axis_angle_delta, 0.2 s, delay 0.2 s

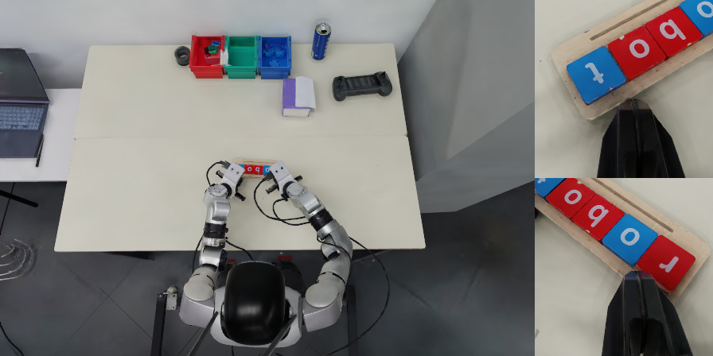R 407 -34 19, 57 45 -69, 61 -79 -1, 0. L 400 83 11, 58 -40 -71, -56 -83 0, 0. Camera 46 -23 1127, 31 1 -95, 2 -100 -1

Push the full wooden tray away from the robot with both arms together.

right position: 2.5 -0.6 -0.3; rotation: -0.68 0.36 -0.64 1.0
left position: 2.6 0.1 0.2; rotation: -0.88 -0.37 0.29 0.8
